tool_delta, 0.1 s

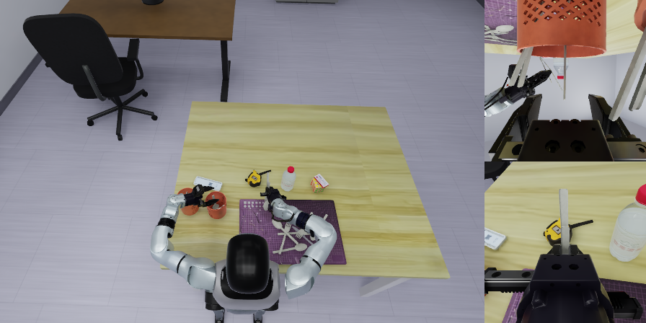R 127 1049 589, -21 52 83, 98 12 17, 9. L -105 1024 544, 87 31 38, -40 1 92, 56. Camera 1184, 1 82 57, 100 -1 0

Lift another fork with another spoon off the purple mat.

R516481498514518491491 L500500500500500500501
